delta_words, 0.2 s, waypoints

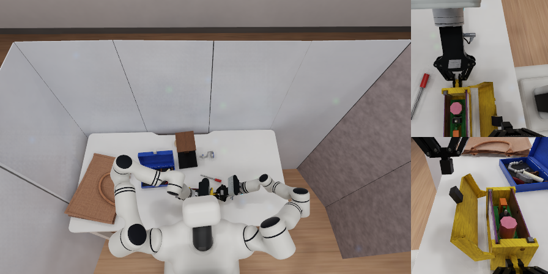R 79 1348 386, -72 69 2, 3 0 100, 8. L -12 1245 302, 26 97 0, -3 1 -100, 0. Camera 1395, 2 87 49, 100 -2 0

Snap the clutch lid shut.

R left 1 tipaway 0 close 8 L down 9 near 10 tipright 2
